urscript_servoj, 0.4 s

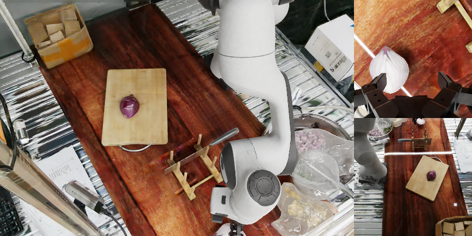R joints 34 32 23 -116 -21 144 63, 331 502 80, 0 0 -100, -61 -79 0, 85. Camera 578 556 1000, -25 -41 -88, -87 49 2
servoj([0.5848, 0.5612, 0.4047, -2.0182, -0.3625, 2.5155, 1.1022])
rq_move(0)

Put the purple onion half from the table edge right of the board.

servoj([0.5910, 0.6946, 0.3699, -1.8233, -0.3708, 2.4445, 1.0592])
